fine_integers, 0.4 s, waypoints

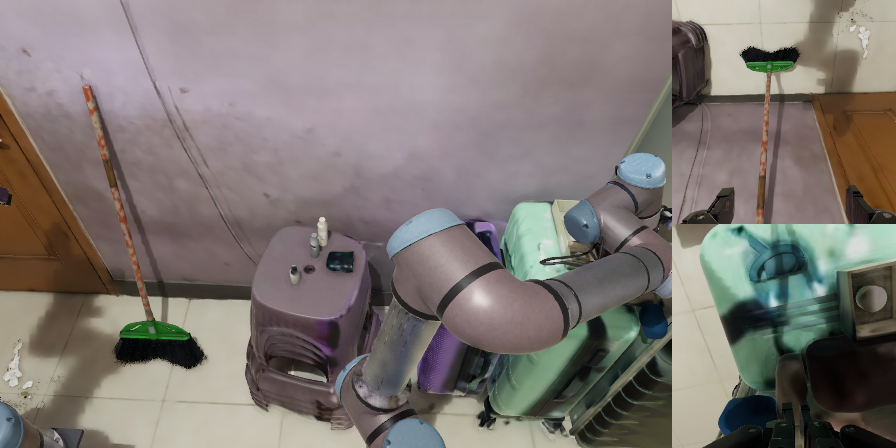R 397 -893 761, -7 -33 -94, 98 -22 0, 8. L 375 454 953, 52 -2 -85, 2 100 0, 88. Camera -296 -270 1717, 64 3 -77, 5 -100 0
39684,-89324,76076,22637,18084,-3967,771,37495,45438,95334,309,25905,-134,8758

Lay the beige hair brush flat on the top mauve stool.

39274,-90933,71510,22649,18095,-3982,783,37496,45438,95334,309,25905,-133,8760
